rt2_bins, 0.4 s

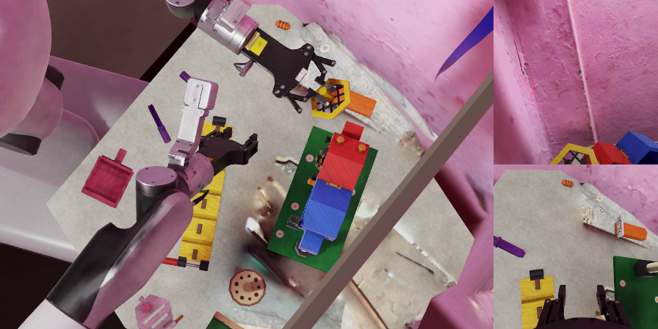R 367 51 92, 28 63 -73, 94 -4 33, 41. L 479 122 252, 95 -31 -7, -32 -94 -14, 13. Camera 459 -202 1343, -5 17 -98, 96 29 0

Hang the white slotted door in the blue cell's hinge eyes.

0 115 111 121 116 133 154 109 115 104 102 137 115 104 255
